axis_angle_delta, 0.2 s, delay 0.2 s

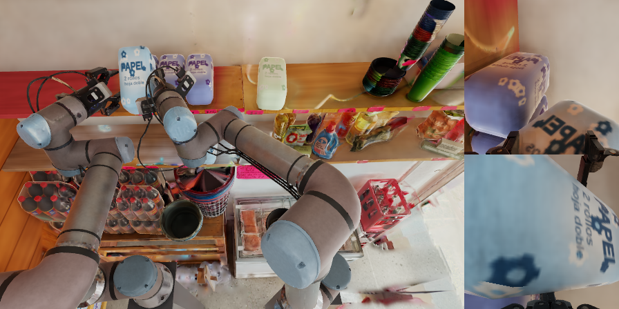R 536 232 532, 89 36 -26, 27 2 96, 0. L 525 359 536, 89 -40 -24, 27 2 96, 68. Camera -160 0 1096, 57 0 -82, -2 -100 -1

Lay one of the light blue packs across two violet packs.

right position: 2.9 0.0 2.1; rotation: 0.01 1.00 -0.04 5.4
left position: 3.3 -0.7 1.9; rotation: -0.09 0.97 -0.24 5.4; gripper: 6.8
